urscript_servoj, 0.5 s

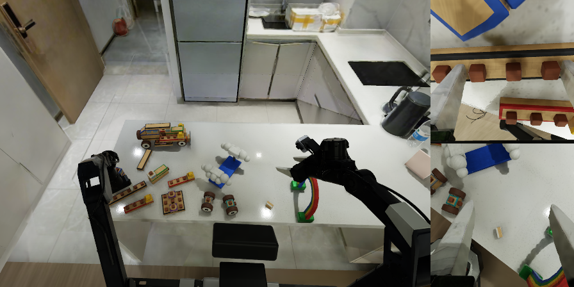R joints 13 94 -79 26 17 -17, 385 -194 304, 62 45 -64, 59 -81 0, 70. L joints 21 139 -101 49 0 -14, 386 488 30, -1 0 -100, 58 -81 -1, 86. Camera -76 50 957, 64 2 -77, 4 -100 1
servoj([0.2226, 1.6327, -1.3845, 0.4524, 0.2969, -0.2935]) # right
rq_move(76) # right
servoj([0.3622, 2.4261, -1.7676, 0.8635, -0.0030, -0.2504]) # left
rq_move(34) # left

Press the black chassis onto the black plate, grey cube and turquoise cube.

rq_move(73) # right
servoj([0.3601, 2.4218, -1.7513, 0.8447, -0.0070, -0.2524]) # left
rq_move(138) # left
